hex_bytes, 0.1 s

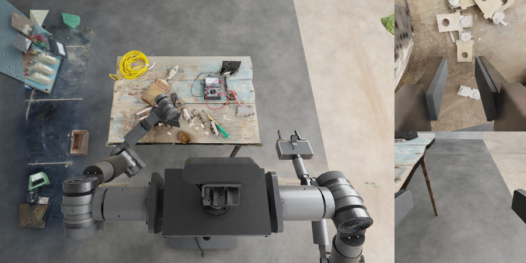R 480 1119 417, 0 37 93, 100 -3 1, 80. L -140 1178 476, 1 100 0, 95 -1 -30, 21. Camera 1203, 1 94 35, 100 -1 0

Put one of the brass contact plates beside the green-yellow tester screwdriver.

8008008008008008000008027FD808800800800BB0
